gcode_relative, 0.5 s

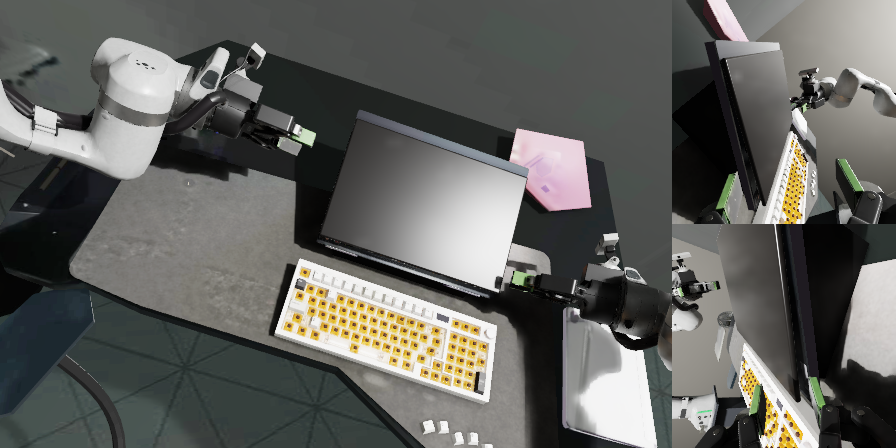R 540 -442 103, 20 91 -37, 37 -42 -83, 45. L 625 -5 187, 4 -98 -19, -45 -19 87, 88. Camera 0 3 864, 58 -10 -81, 17 -95 25

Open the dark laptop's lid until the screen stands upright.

T1 G91 G1 X-8.9 Y4.5 Z-2.8 A-1.2 B0.4 C-0.4 S45.2
T2 G91 G1 X-3.4 Y1.2 Z9.8
